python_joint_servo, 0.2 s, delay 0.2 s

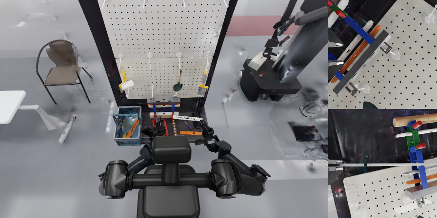R joints -1 -51 37 -94 34 2 -31, 498 -264 218, 94 34 6, 1 -19 98, 4. L joints -5 26 -52 -123 47 -19 56, 445 57 344, 99 -4 -11, 4 -75 66, 21. Camera -156 18 1342, 57 1 -82, 0 -100 -1
right.servo_j([-0.013, -0.895, 0.640, -1.643, 0.591, 0.042, -0.545])
right.gripper.move(0.004)
left.servo_j([-0.087, 0.462, -0.903, -2.150, 0.816, -0.328, 0.980])
left.gripper.move(0.021)

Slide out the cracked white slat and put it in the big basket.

right.servo_j([-0.013, -0.745, 0.659, -1.613, 0.539, 0.018, -0.626])
right.gripper.move(0.000)
left.servo_j([-0.132, 0.470, -0.920, -2.148, 0.801, -0.223, 0.915])
left.gripper.move(0.022)
